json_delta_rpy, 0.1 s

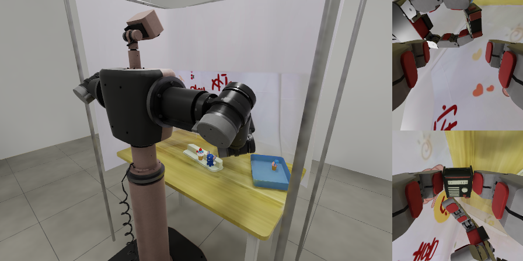R 573 -25 156, 46 59 -66, -87 17 -46, 49. L 563 41 216, 36 -93 -1, 74 29 -61, 106. Camera -414 -637 572, 72 61 -34, 64 -76 0

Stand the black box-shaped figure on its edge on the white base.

{"right": {"position": {"x": 0.2, "y": -0.8, "z": 9.2}, "rotation": {"roll": -0.4, "pitch": -3.3, "yaw": 2.3}}}
